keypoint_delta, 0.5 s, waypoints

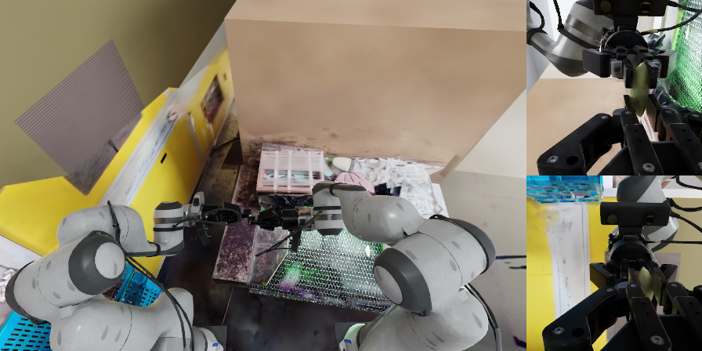R -70 848 452, -100 1 -1, -1 -100 0, 18. L -83 849 482, 100 1 1, -1 100 0, 18. Camera 1129, -2 79 62, 100 3 0

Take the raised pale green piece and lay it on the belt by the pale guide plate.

R500500500501482500501518500 L500500500500513500500486500
